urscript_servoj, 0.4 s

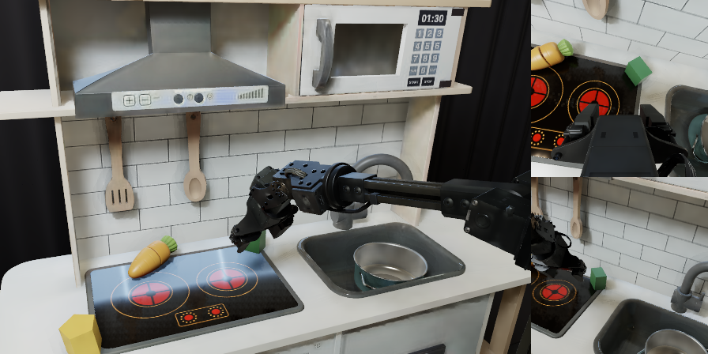R joints 15 -3 17 -20 41 17, 364 64 142, 62 -4 -79, 10 -98 14, 49. Camera -185 331 480, 83 -42 -38, -44 -90 4
servoj([0.2654, -0.0489, 0.3024, -0.3424, 0.7076, 0.3038])
rq_move(7)

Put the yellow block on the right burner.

servoj([0.4841, 0.0232, 0.1745, -0.3659, 0.8972, 0.4088])
rq_move(2)
